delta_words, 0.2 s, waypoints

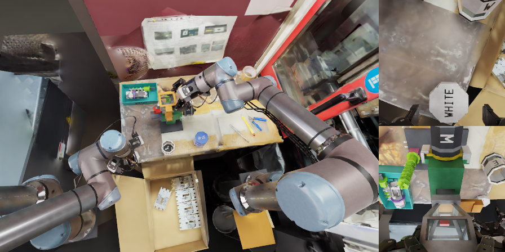R -15 736 379, -69 71 -13, 19 0 -98, 69. L -207 929 163, 0 100 0, 50 0 -86, 88. Camera 982, 9 94 34, 100 -10 0

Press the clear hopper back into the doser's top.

R down 16 tipaway 0 close 41 L right 0 tipaway 0
